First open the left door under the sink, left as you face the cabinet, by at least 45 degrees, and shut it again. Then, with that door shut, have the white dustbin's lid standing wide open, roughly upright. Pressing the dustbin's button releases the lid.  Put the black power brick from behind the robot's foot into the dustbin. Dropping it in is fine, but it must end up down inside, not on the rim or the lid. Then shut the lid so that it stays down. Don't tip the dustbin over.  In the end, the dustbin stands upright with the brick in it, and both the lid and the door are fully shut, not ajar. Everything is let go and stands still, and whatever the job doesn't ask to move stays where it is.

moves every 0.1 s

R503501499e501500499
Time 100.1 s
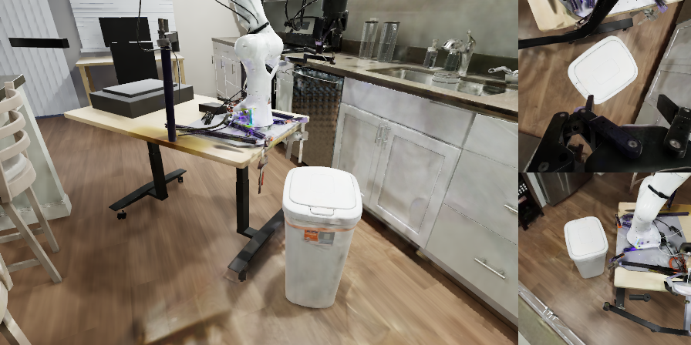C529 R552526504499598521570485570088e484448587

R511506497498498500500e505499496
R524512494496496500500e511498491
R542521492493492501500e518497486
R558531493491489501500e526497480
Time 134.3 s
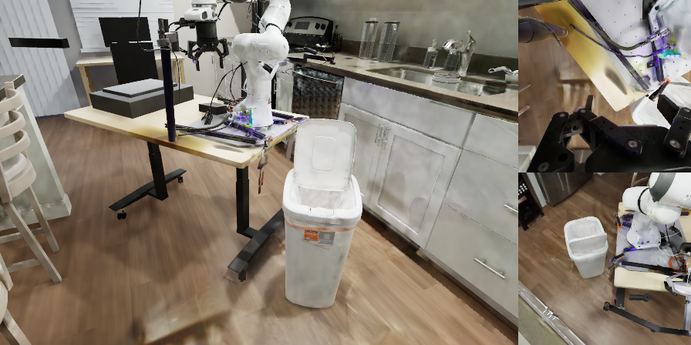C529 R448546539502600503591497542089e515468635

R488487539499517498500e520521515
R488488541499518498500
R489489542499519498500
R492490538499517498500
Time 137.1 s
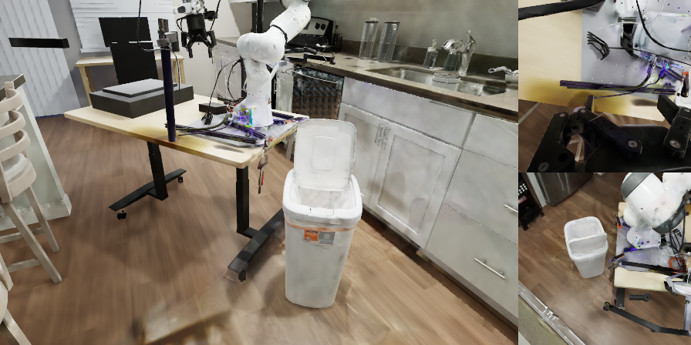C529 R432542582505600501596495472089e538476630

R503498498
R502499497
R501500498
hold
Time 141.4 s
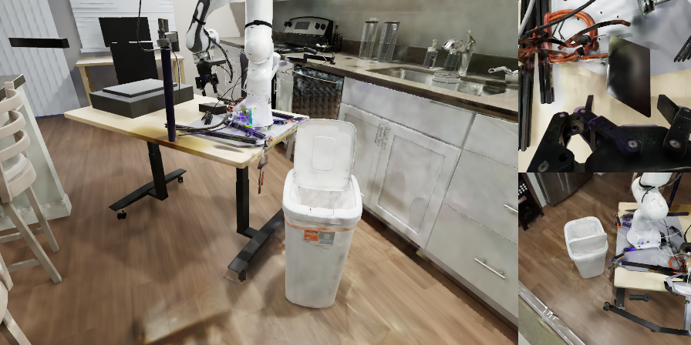C529 R427598647518598489446500416089e479450598

R511515482
R510514483
R509512485
R508511486
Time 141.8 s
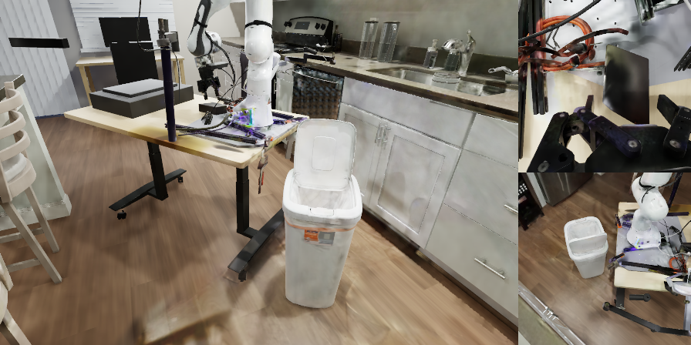C529 R430602644518598488446500416089e478451598

R506509487
R504507490
R503508492
R503509493
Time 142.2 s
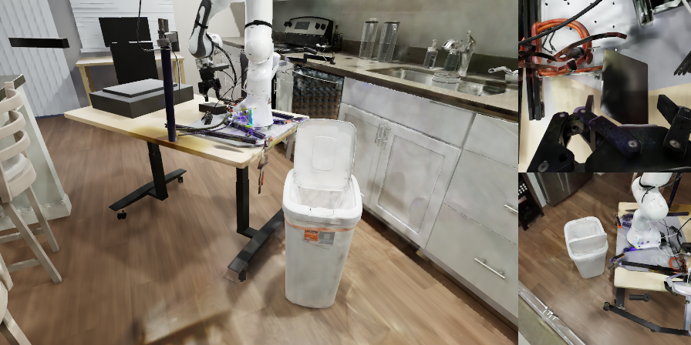C529 R431604642517598488446499416089e478451598

R503511494
R503510495e487502494
R503508495e489502494
R502505496
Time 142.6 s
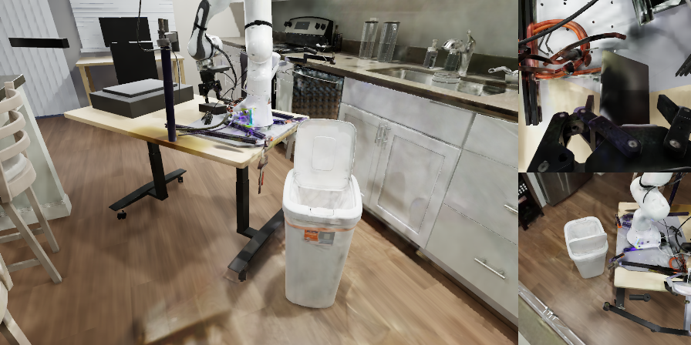C529 R431606641517598488445499416089e475451597

R502503497
R502502498
R502502498
R502501498
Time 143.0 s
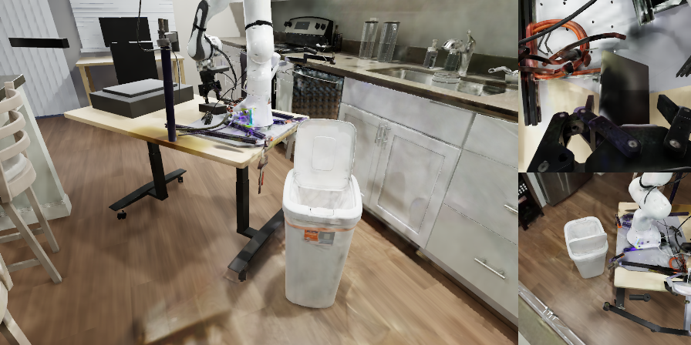C529 R432606641518598488445500416089e474451597

R501501498
hold
hold
hold
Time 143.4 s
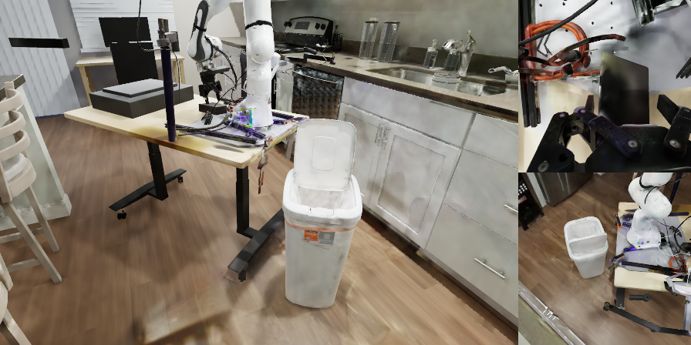C529 R432607641517598489446500416089e474451596

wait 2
R501503499
R501506499
R502510498
R503513499
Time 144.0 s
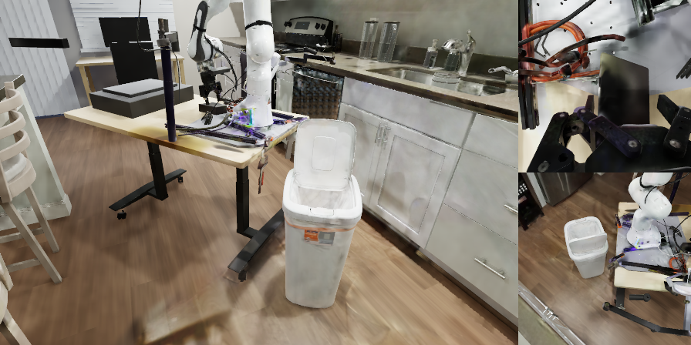C529 R432608640516598488445499416089e473452596

R503516498
R503516498
R502515499
R502514500
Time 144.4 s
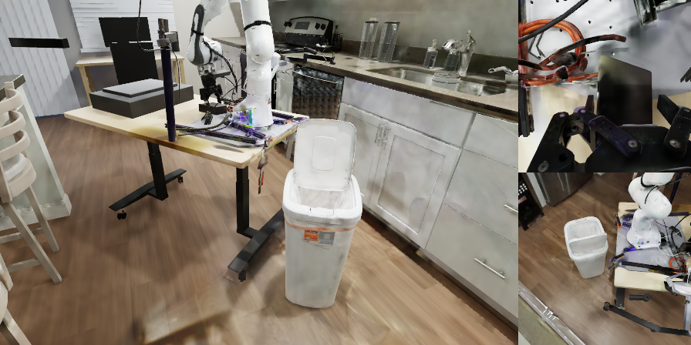C529 R433611639516598488445499416089e468453595

R502513501
R503512501
R502512501
R502510501e484507497
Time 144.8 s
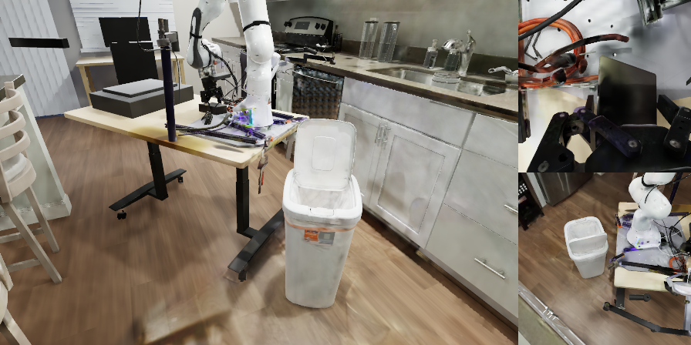C529 R434614639517598489445500416089e464455595

R501507501e487505497
R500505501
R499503502
R498501502
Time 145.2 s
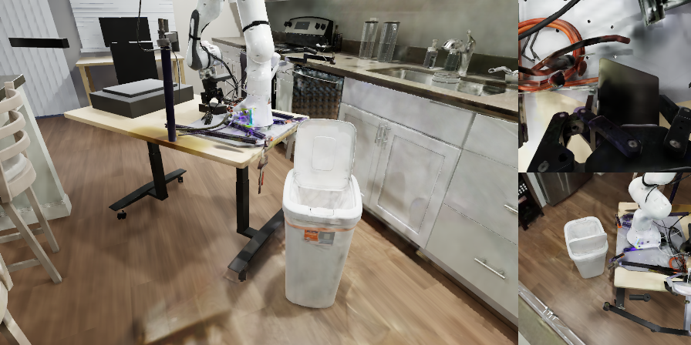C529 R434616639517598488445499416089e462455594

R498501502
R498500502
R499500502
hold
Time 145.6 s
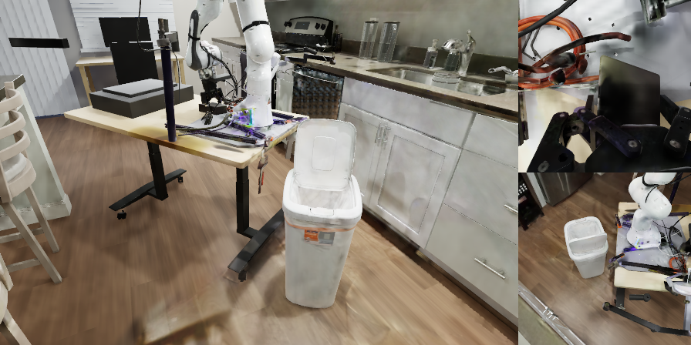C529 R434616640517598489445500416089e462456594

hold
hold
hold
hold
R500500499500500500460
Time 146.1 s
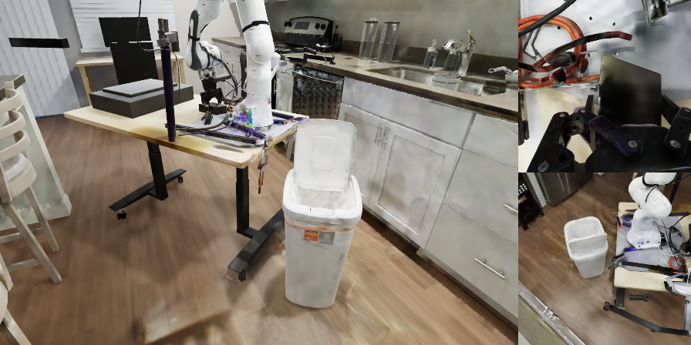C529 R434616640517598489446500416088e461456594

R500500499500500500460
R500500499500500500460
R500500499500500500460
R500500499500500500460
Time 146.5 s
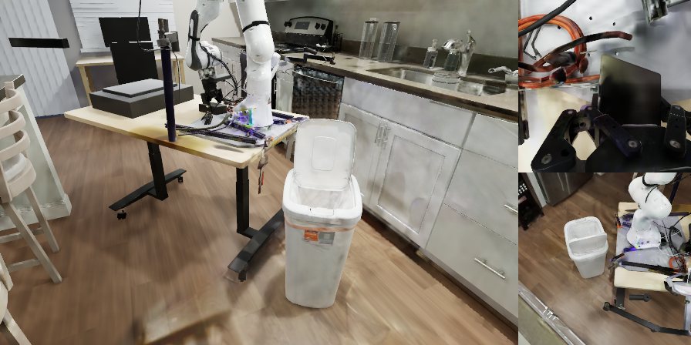C529 R434616640517598489446500416076e461456594

R500500499500500500460
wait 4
R500496499
R500493499
R500483499
R501474499
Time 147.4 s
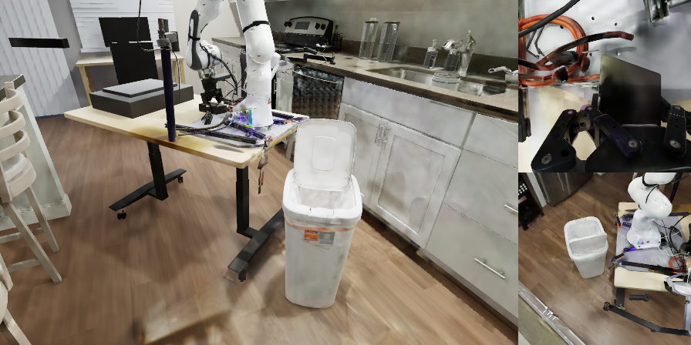C529 R434615641519598491447502415076e464455594

R499452497500501502490
R497433493499501505490
R494422477498497509490e660484533
R491418460497492512490e672497528
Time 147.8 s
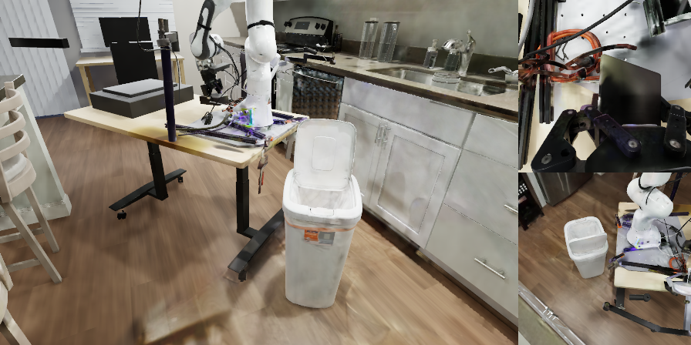C529 R437602641525597495451508413076e483450597

R487435463496494514490
R479437454497489517490
R482440449498484515490
R490445442500479511490
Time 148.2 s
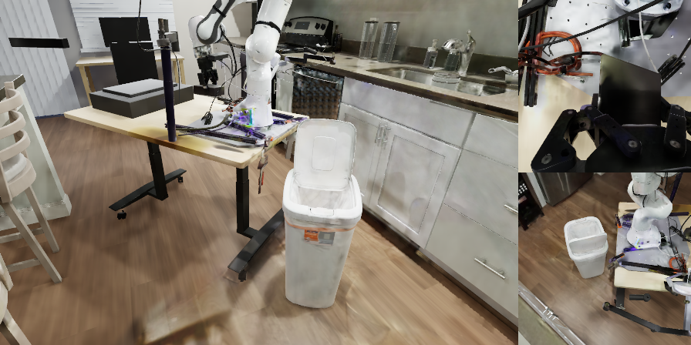C529 R432588630516598493461499408076e511451602

R493448439502476510490
R496454445502478509490
R498459452502479508490
R500463458502481507490
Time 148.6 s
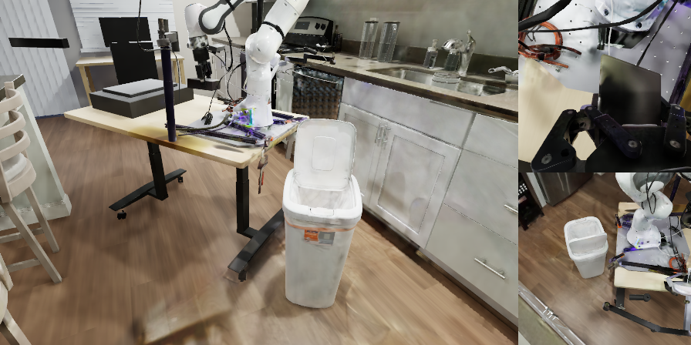C529 R430576610511599496486497401076e531458604

R501465460502481506490
R502466459501481505490
R503467458501481505490
R504468457500481505490
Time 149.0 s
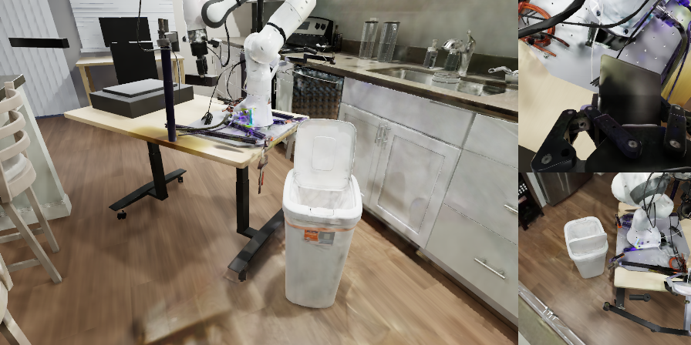C529 R430568597509600498506498400076e538464608

R506469457500481504490
R507470458500482504490
R509472458501482504490
R510473458501482503490
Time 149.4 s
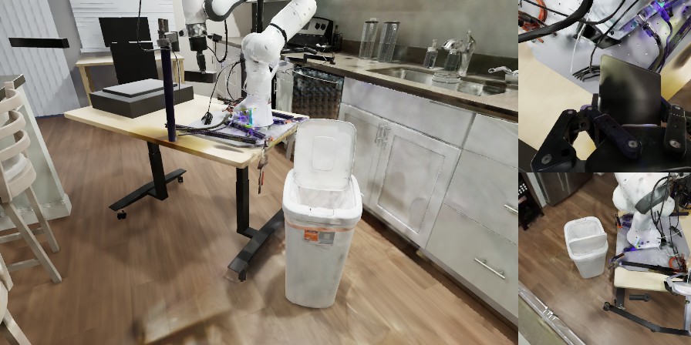C529 R433562584508600499525498403076e541468613

R511474458501481503490
R513475458500481503490
R515475459500481503490
R515476460501482503490
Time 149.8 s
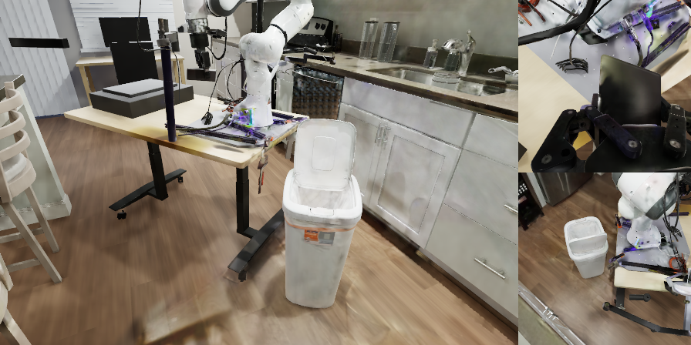C529 R437558570507600500544497410076e540470620

R517477461501482503490
R518478461501482502490
R519479462501482502490
R520480462501482502490
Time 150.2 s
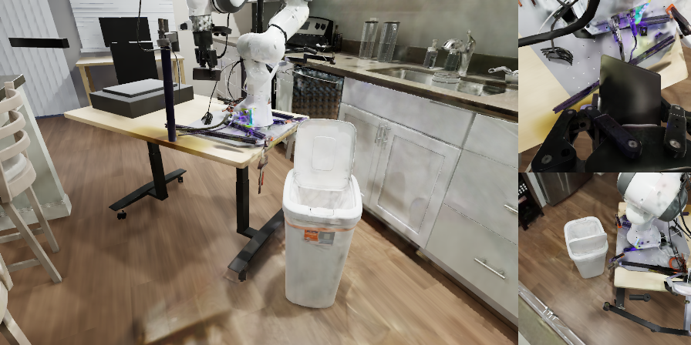C529 R443555557506600502560498420076e536472625

R521481462501482502490
R522482463500482502490
R524484464500482502490
R525485464501482502490
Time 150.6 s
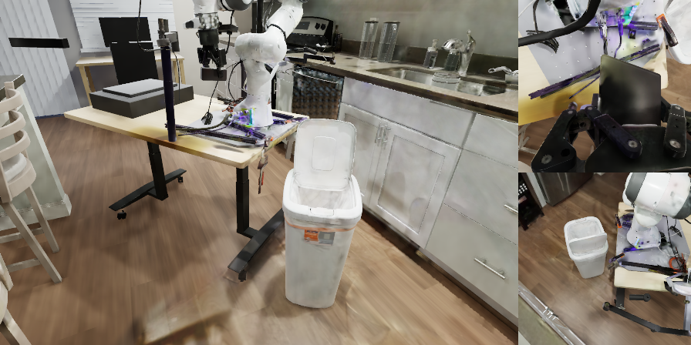C529 R451553545506600502574497433076e531471630

R526487464501482503490
R526488463501482503490
R526489461501482502490
R523490462501483502490
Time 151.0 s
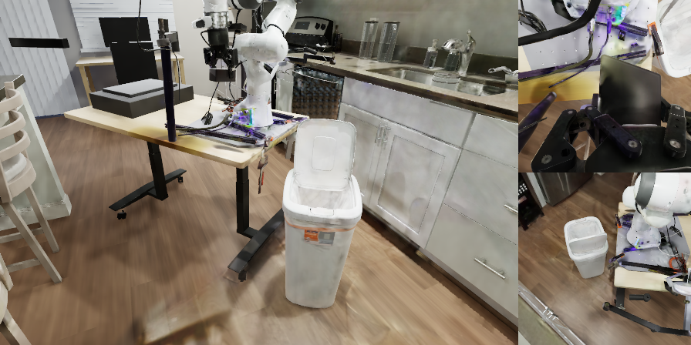C529 R460553537505600504584498446076e525470633

R514490469500487502490
R510491471500489502490
R507492474499491502490
R507492475499492503490
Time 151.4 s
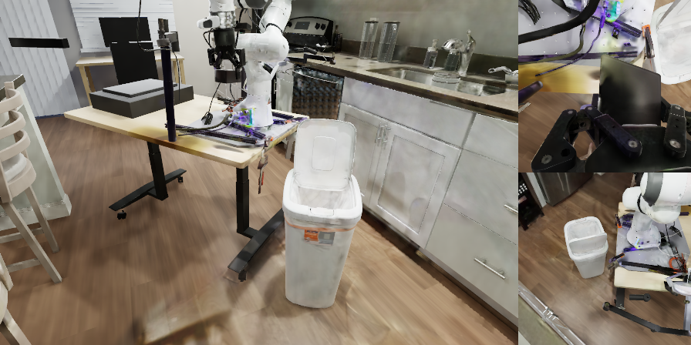C529 R467552529505600505591498459076e519467631

R506492477499493503490
R504492479499494503490
R502492482499495502490
R501492483499496502490
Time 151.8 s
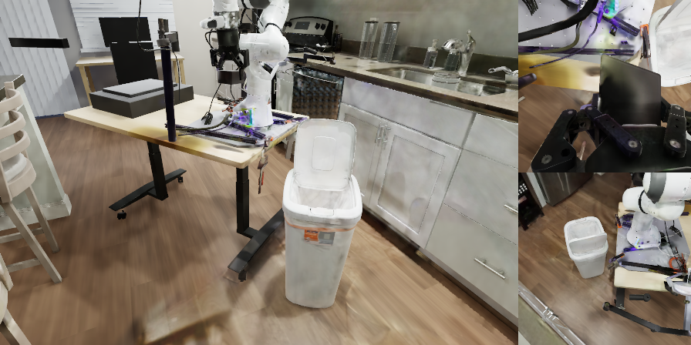C529 R470552525504600506594498465076e516464630

R501492484499496502490
R501492483498496502490
R501492483498496503490
R500492486498497503490
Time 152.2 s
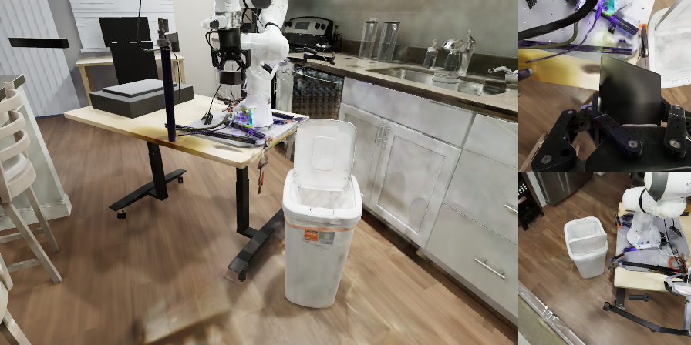C529 R472552523504600506595498469076e514463628

R498492489498499502490
R497492490
R496492491
R495492491
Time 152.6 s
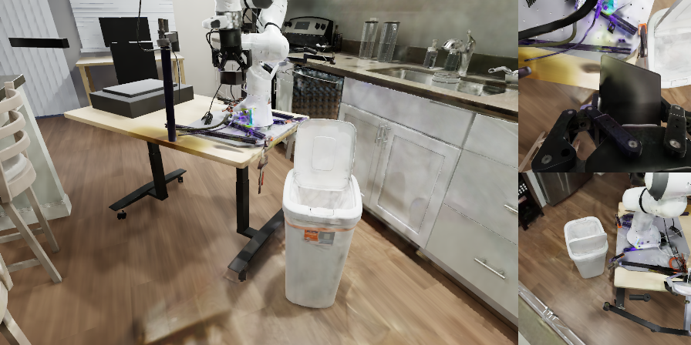C529 R472552522504600506595498469076e514463628

R495492492
R496493493
R496496496
R497498498
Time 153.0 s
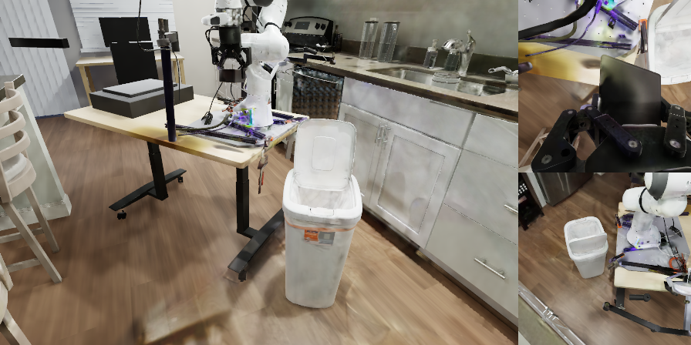C529 R472550520502600504595499470076e514462628

R497500500
R498501501
hold
hold
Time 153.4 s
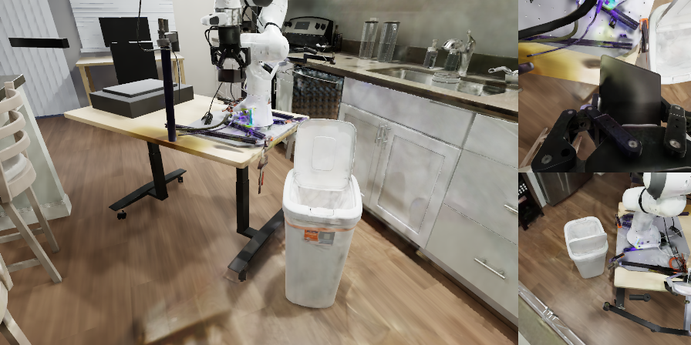C529 R471550520502600505595499469076e515462627

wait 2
R501501500500499500490e499500500
R502502497500496500490e497497497
R503504492500492500490e493494494
R506507485500486500490e488490488
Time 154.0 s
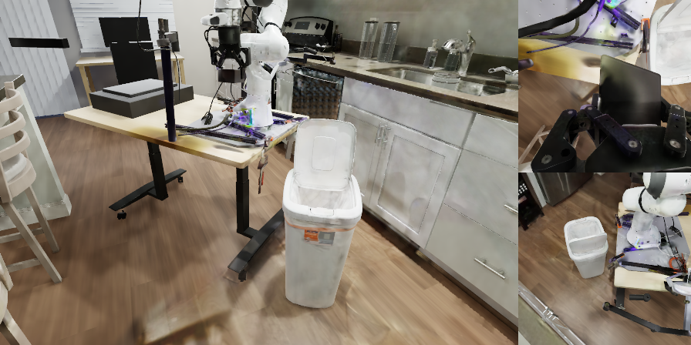C529 R471550519502600504596500474076e514462626

R509511479500481500490e482485483
R514514473501476500490e477482476
R518517468501471499490e473479470
R521520464501467499490e471477463
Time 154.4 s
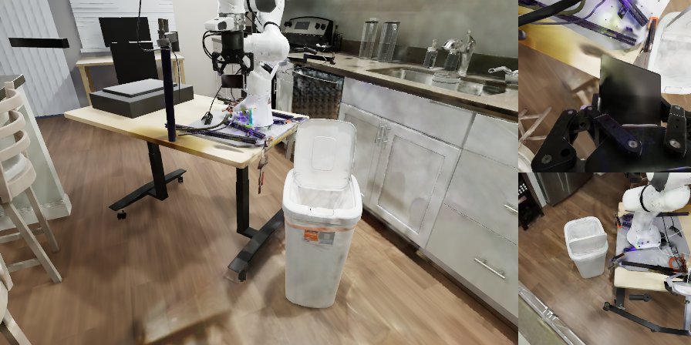C529 R474554512500600503600500498076e510458621

R525524460501463499490e470476455
R529528458502460499490e470476448
R534533457502456499490e472477441
R539537456502453499490e475479435
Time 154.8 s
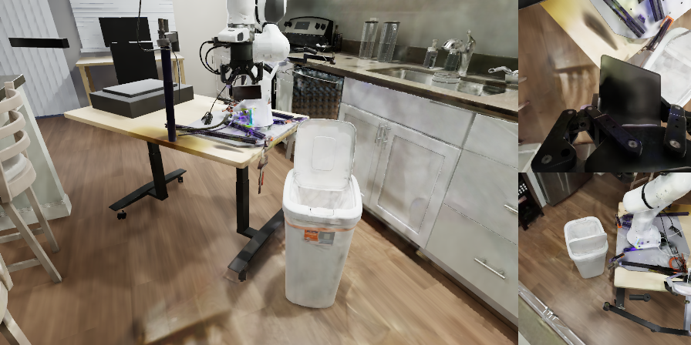C529 R483562500499600502592500538076e503452608

R543542457502451499490e479483430
R548546459503449499490e484487425
R553551462503447499490e489491422
R557555466503445499490e496496419
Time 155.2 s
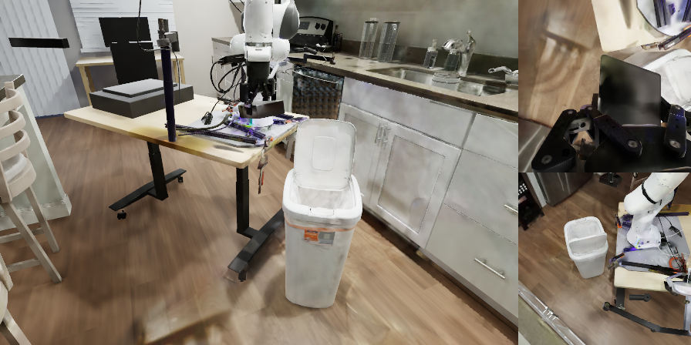C529 R497575489499600502561499580076e499448590

R561559471502444500490e503502419
R563562477502444500490e510507420
R565564483502444500490e516513422
R565566490502444500490e522518425
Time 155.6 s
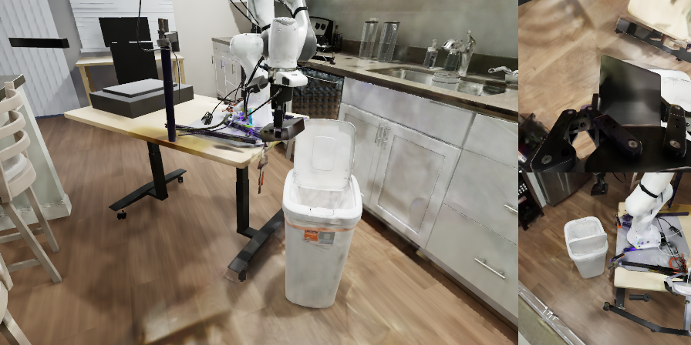C529 R516592482498600501508499600076e501449568

R564567496501444500490e528523429
R562568503501445500490e533527434
R558568509501447501490e538531441
R553567514501449501490e541534447
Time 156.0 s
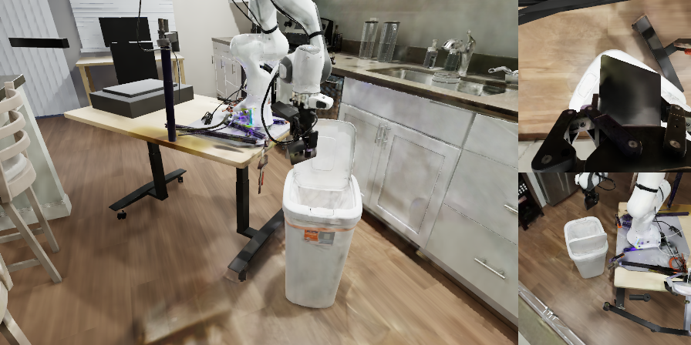C529 R536611484500600501454499589076e510456550

R548565518500451501490e543536454
R543562521500453501490e543537461
R538558524500456501490e542537468
R533554526500459501490e541536474
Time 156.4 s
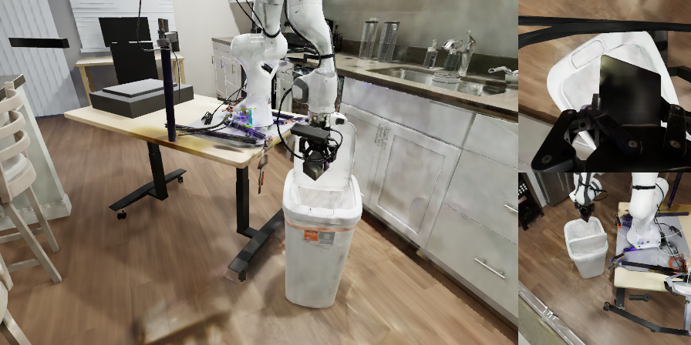C529 R551628491501600501419500559076e521466539

R528549526499463501490e538534480
R523543525499467501490e535531485
R517537523499471501490e531528490
R512530520499476502490e526523493
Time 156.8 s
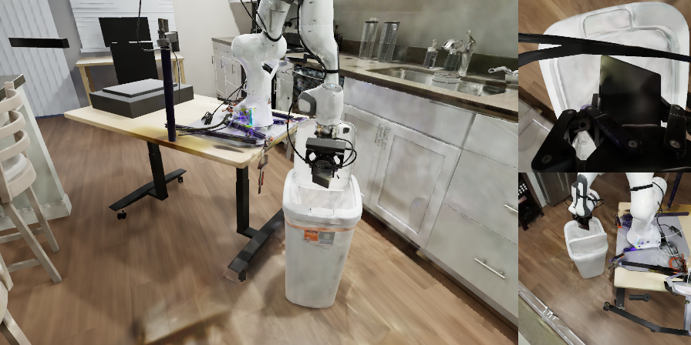C529 R560640498502600501405501530076e530475533

R507523516499481502490e521518496
R502516511499487502490e515512499
R498509507499491502490e510506501
R496504504499494502490
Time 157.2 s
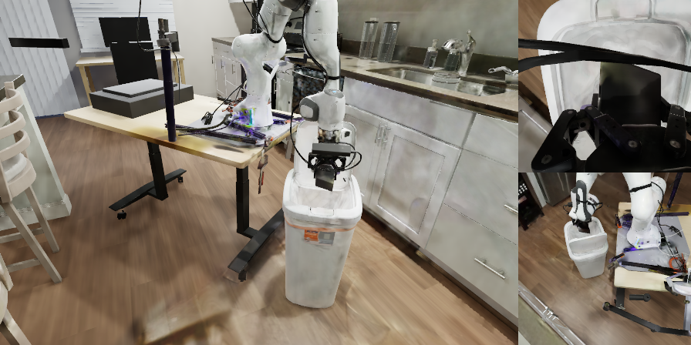C529 R562645501502600500402501519076e534479532

R494501503500496502490
R494500504500497502490
R494500505500497502490
R494500505
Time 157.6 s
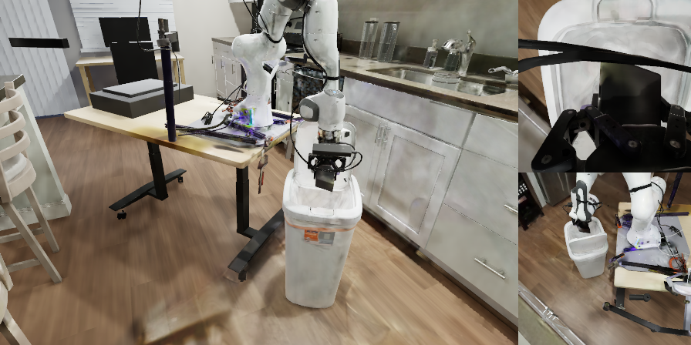C529 R562646500501600500401501517076e534480532

R495500506
R497500506
R498499504
R499498502
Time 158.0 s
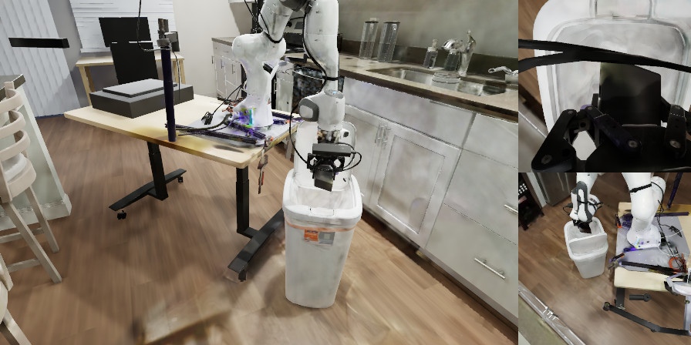C529 R561646502500600500401500515076e535480532

R500498501
R500498500
R500498500
R500498500
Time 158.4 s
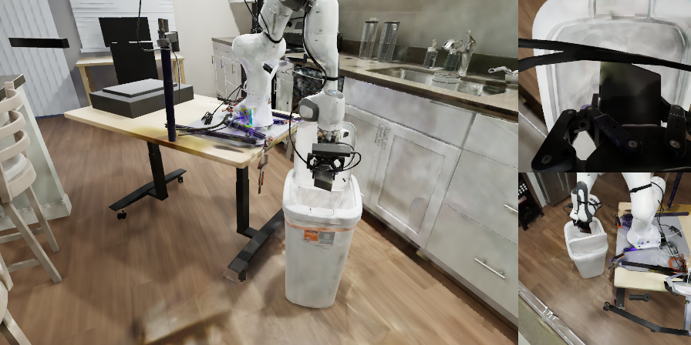C529 R561646502500600500401500516076e535480532

R500498500
R500498500
R500498500
R500498500
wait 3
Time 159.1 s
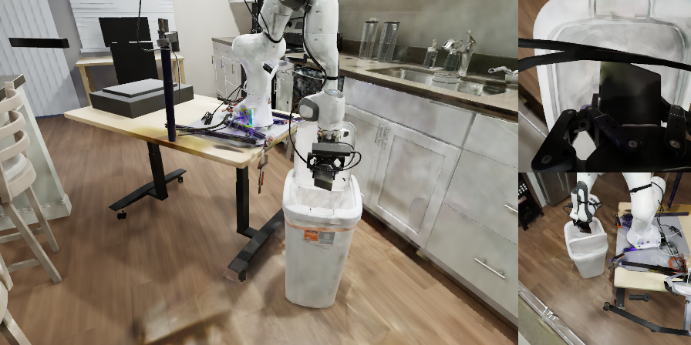C529 R561646502500600500401500516076e535479532

hold
hold
hold
R500500500500500500514
R500500500500500500513
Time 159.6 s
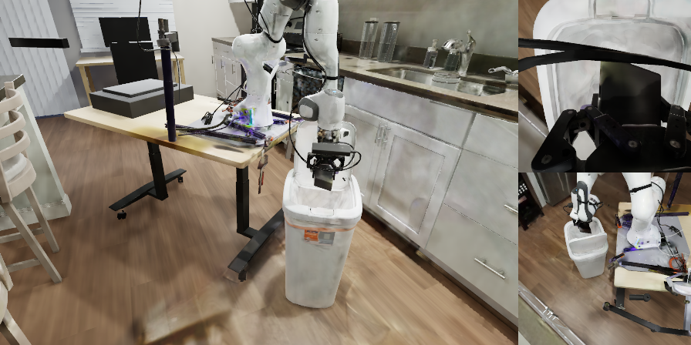C529 R561645502500600500401500516079e535479532

R500500500500500500512
R500500500500500500507
R499502501
R498503502
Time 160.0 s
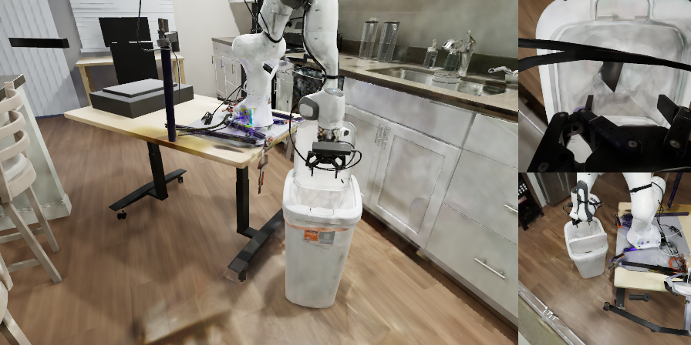C529 R561645502500600500401500516089e535479533

R499504502
R499503501
R500503500
R500503499
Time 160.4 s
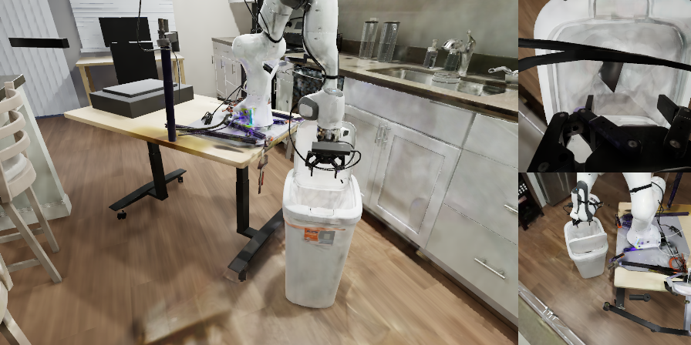C529 R561645502500600500401500516089e534478534

R500503499
R502484511
R504465523
R507448536
R509433545
R509427551
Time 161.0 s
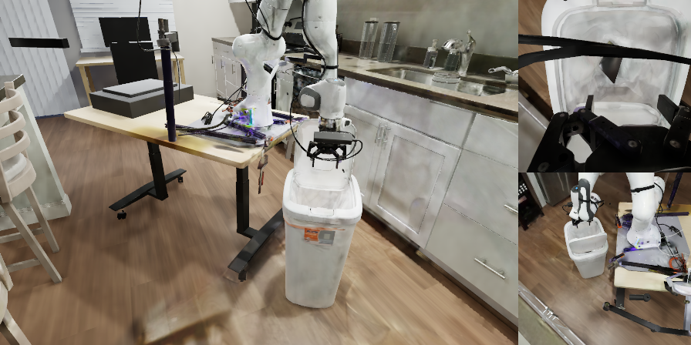C529 R563635510500600500401500515089e532470542

R507426554
R505430557
R504433558
R504436559
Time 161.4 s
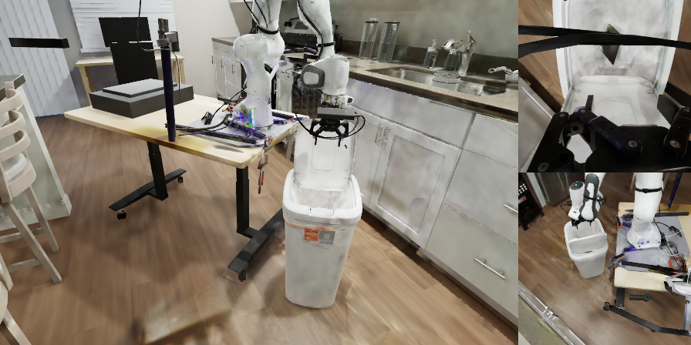C529 R566619523499600501401499515089e524457558

R504437560
R505441561
R506443563
R506454559
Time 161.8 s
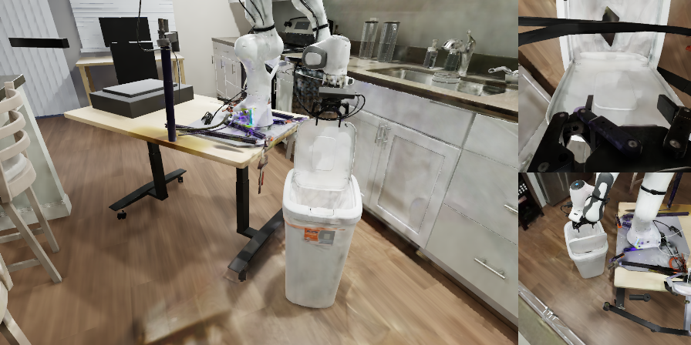C529 R569603543498600501401498515089e509449579

R506464555499501498500
R505473548499501498500
R503482534
R504487529
